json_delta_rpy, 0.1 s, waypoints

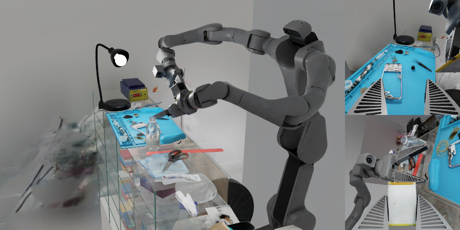R 471 -172 162, 11 92 -37, 19 -38 -90, 61. L 568 -128 99, 18 -85 -50, -97 -24 5, 91. Camera 1191 1560 768, -34 -87 -35, -93 36 0

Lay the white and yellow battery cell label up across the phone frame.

{"right": {"position": {"x": 2.9, "y": 7.5, "z": 2.0}, "rotation": {"roll": 4.4, "pitch": 2.9, "yaw": -1.3}, "grip": 0.42}, "left": {"position": {"x": -11.3, "y": 25.9, "z": 10.0}, "rotation": {"roll": -5.0, "pitch": -0.5, "yaw": 0.5}, "grip": 0.82}}
